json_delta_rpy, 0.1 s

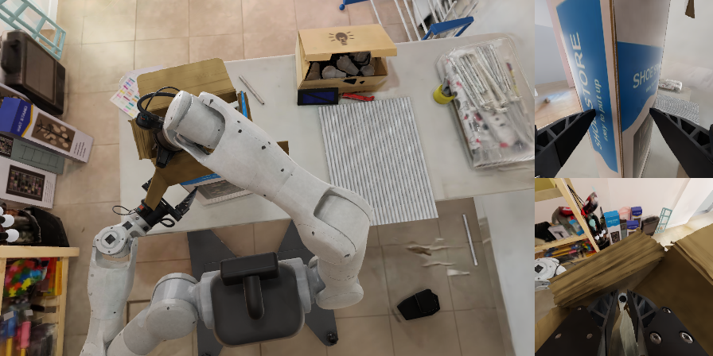R 386 173 564, 21 52 -83, 92 -40 -2, 12. L 333 174 362, 61 -77 -18, -78 -62 0, 80. Camera 84 -41 1325, 23 -3 -97, -15 -99 0

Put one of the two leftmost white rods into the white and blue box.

{"right": {"grip": 0.00}}
